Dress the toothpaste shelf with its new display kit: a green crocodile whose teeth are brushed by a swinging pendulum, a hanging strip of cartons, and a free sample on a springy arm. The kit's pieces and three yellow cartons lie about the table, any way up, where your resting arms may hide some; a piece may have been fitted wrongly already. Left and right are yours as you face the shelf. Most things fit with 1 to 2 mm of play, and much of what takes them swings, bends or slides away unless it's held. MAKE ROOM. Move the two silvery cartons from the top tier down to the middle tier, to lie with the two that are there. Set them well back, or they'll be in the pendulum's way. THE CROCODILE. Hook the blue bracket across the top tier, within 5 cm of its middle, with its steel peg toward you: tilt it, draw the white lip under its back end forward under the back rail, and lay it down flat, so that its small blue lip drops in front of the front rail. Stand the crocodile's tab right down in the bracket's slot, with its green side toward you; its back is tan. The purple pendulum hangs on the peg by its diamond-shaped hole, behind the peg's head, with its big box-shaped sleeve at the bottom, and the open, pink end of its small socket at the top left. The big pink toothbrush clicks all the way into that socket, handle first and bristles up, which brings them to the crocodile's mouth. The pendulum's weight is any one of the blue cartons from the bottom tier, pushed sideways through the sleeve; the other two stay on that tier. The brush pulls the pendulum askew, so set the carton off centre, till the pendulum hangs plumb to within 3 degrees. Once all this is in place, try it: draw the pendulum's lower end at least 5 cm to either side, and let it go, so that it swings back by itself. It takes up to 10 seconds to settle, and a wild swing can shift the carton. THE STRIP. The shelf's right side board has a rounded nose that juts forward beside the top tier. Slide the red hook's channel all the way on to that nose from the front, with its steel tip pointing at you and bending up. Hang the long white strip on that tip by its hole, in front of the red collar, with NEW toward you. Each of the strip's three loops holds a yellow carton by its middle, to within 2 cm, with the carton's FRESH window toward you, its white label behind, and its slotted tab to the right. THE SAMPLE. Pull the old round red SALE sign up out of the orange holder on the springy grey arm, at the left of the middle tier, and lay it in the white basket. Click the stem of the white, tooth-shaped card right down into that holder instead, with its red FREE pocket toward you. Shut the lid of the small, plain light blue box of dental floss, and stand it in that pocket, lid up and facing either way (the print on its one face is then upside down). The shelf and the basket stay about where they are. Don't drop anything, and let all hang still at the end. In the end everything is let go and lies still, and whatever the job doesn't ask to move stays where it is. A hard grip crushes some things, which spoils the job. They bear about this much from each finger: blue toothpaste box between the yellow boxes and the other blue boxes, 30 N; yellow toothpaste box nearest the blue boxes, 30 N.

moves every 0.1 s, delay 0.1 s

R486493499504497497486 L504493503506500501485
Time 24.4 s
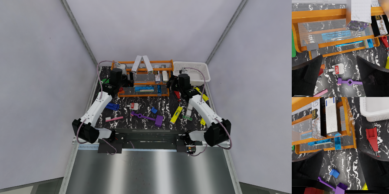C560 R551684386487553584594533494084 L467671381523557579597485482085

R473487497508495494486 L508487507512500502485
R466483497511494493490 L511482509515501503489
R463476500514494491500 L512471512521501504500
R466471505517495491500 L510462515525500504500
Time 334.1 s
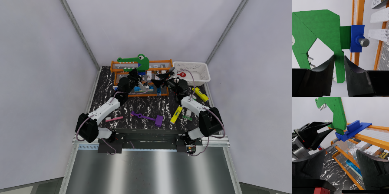C560 R513658383422478558553526581077 L483656390543499590498600502024

L498508501
L499506502
L499503503
L499502504
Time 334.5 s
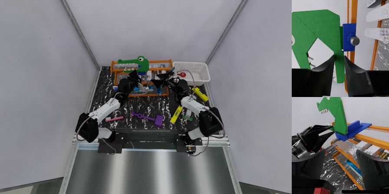C560 R513658383422478558553526581077 L483660390543501590497600500024

L501500501502500499490
L502501498
L499502499501501501490
L496502500501501502490
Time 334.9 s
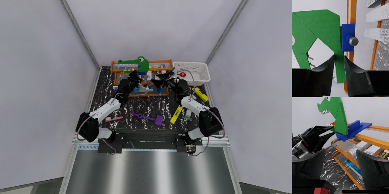C560 R513658383422478558553526581077 L483660390543500590498600501024

L494502501500500503490
L492502501500499504490
L496502500500499504490
L500503500500500504490
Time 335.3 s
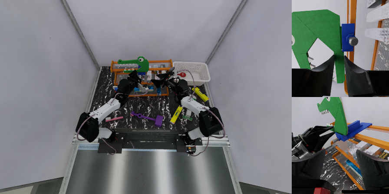C560 R513658383422478558553526581077 L483660390544500590497600502024

L500503500499499504490
L503503500499500503490
L505503500499500503490
L502504500499499503490
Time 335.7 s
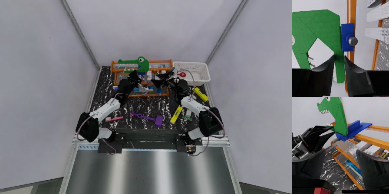C560 R513658383422478558553526581077 L483660390544500590496600502024

L497504502499498503490
L497504502499498503490
L497504502499498503490
L498504501499499503490
L499504501499499502490
L499504501
L499504501
L499504501
L499504501
L499504501
L499504501
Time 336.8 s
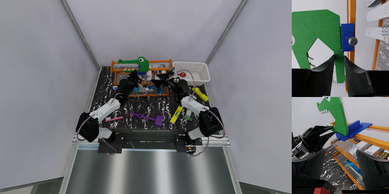C560 R513658383422478558553526581077 L483660390544500590495600503024

L499504501
L499504501
L499504501
L499504501
L499504501
L499504501
L499504501
L499504501
L499504501
L499504501
L499503501
L499504501
L499503501
L499503501
L499503501
L499503501
L501502499499500501516
L503500498499501500516
